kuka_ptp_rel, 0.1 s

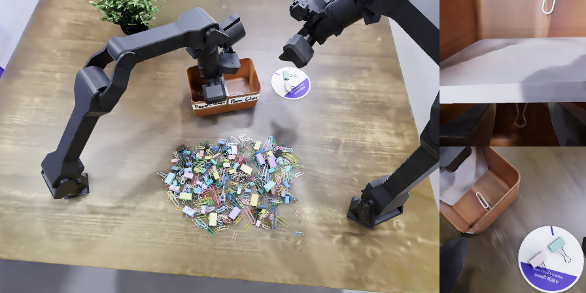R joints -41 105 103 -62 -16 -30, 369 -162 210, 25 44 -86, 87 -50 0, 86. L joints 22 139 125 -71 -4 27, 346 47 50, 12 -3 -99, -95 -28 -10, 39. Camera -108 -23 678, 37 4 -93, 9 -100 0

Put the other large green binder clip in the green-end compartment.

R: GRIP(85.8)
L: PTP_REL {A1 0.22, A2 -1.81, A3 0.13, A4 -0.55, A5 0.64, A6 0.37}
L: GRIP(38.3)
